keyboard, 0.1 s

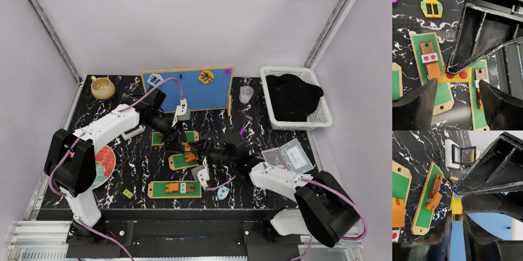R -2 736 397, -92 31 24, -22 -92 32, 12. L -29 731 403, 84 49 -22, -6 -32 -95, 56. Camera 889, 2 84 54, 100 -2 0

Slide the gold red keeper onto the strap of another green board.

R> x11
